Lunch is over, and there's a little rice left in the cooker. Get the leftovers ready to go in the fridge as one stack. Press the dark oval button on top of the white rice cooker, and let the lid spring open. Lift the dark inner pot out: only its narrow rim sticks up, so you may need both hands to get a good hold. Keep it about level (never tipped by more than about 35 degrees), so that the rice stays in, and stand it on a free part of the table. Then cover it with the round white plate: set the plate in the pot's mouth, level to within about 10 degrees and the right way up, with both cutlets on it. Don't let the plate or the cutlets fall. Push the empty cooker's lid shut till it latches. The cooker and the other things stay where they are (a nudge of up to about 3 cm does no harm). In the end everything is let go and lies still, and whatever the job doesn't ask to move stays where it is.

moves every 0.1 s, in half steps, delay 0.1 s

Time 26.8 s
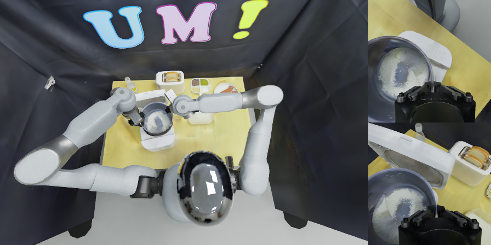C571 R472728353468587537578501563007e587656330 L437727322504600494423499436007e387625254

R565504479500496498494 L567502478e543454515
R565504479 L567502478500498500494
R567504480 L567502478
R567504478498498500494e567488461 L567500480
R567504480e567486457 L567500480500500500494
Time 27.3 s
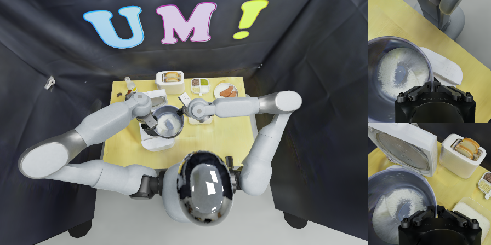C571 R490729348468587537576501565007e605656323 L456727316504600494424499434007e398614260

R567504482500498498494 L567500482
R565504479 L567500482500500500494
R567504480500496500494 L567500480500498500494
R567504480e567494439 L567500480e533486530
R567506480e562488437 L565502481e532490534
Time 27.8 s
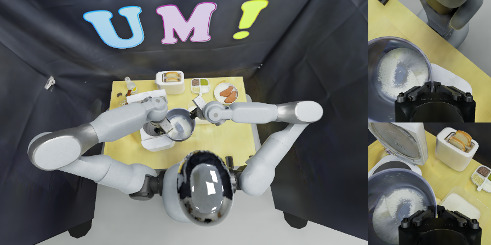C571 R507728343467587536574501567007e622656311 L473727311504600493426499433007e408608267

R567508482 L564504483502500500494
R561520481498498498494 L558516483
R554530482 L554524484500500500494
R548544481498498500494e538504448 L546538485
R544552485e534504452 L544548487500498500494
